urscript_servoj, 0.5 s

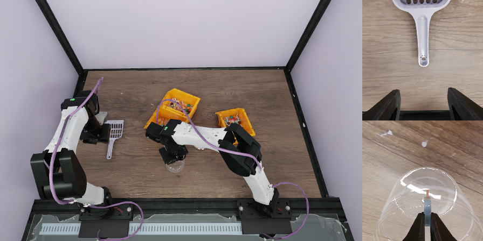R joints 60 121 92 -61 0 35, 196 41 48, -1 -2 -100, 43 -90 1, 5. L joints 5 85 67 -73 0 6, 240 332 135, -2 0 -100, 0 -100 0, 45. Camera -167 4 965, 52 1 -86, -1 -100 -1
servoj([1.0544, 2.1084, 1.6085, -1.0653, 0.0073, 0.6069]) # right
rq_move(241) # right
servoj([0.0936, 1.4851, 1.1717, -1.2744, -0.0062, 0.1077]) # left
rq_move(124) # left

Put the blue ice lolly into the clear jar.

servoj([1.0568, 2.1088, 1.5835, -1.0371, 0.0104, 0.6095]) # right
rq_move(255) # right
